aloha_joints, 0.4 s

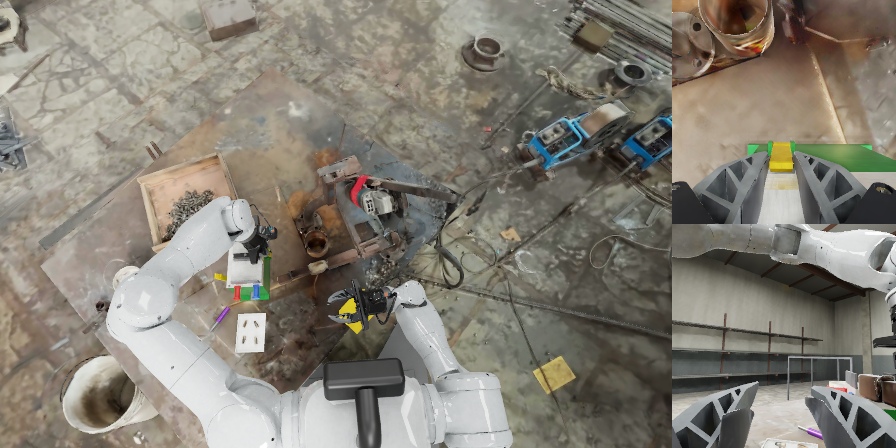R joints -92 -76 72 -81 34 -18 89, 254 47 169, -16 93 32, 99 17 0, 39. L joints 156 46 -129 -82 -46 14 -54, 457 243 140, 0 -21 -98, -100 0 0, 16. Camera 51 39 1213, 41 -2 -91, -5 -100 -1
[2.725, 0.804, -2.245, -1.439, -0.810, 0.244, -0.936, 0.20, -1.600, -1.332, 1.261, -1.415, 0.596, -0.320, 1.548, 0.50]

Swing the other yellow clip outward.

[2.732, 0.820, -2.257, -1.455, -0.823, 0.272, -0.920, 0.12, -1.600, -1.332, 1.261, -1.415, 0.596, -0.320, 1.548, 0.48]
